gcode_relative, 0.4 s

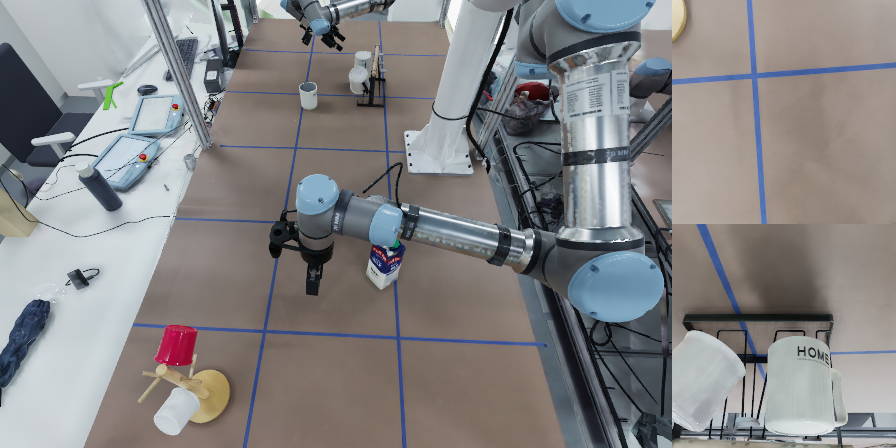R 410 -497 204, -82 10 -57, -12 -99 0, 87. L 446 732 252, 4 3 -100, -7 -100 -4, 88. Camera 384 1125 1028, 2 -58 -81, -100 -4 0

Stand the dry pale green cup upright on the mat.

T1 G91 G1 X-28.9 Y3.6 Z-53.5 A1.5 B15.4 C0.1 S87.6
